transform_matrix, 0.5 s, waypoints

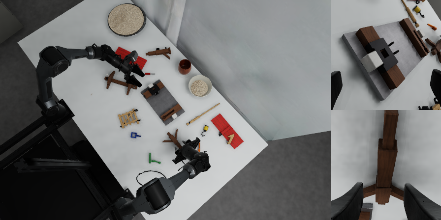R 381 -253 46, -1 49 -87, -100 -4 -1, 45. L 441 153 81, 29 -82 -50, -55 -57 61, 100. Camera 259 -277 1132, 16 20 -97, 77 -64 0
right matrix: 0.044 -0.999 -0.012 0.381 -0.870 -0.044 0.492 -0.253 -0.492 -0.011 -0.871 0.046; gripper: 0.045
left matrix: 0.787 -0.546 0.287 0.441 -0.099 -0.571 -0.815 0.153 0.609 0.613 -0.503 0.081; gripper: 0.100

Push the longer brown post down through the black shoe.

right matrix: 0.024 -1.000 -0.011 0.378 -0.862 -0.026 0.506 -0.254 -0.506 -0.002 -0.863 0.040
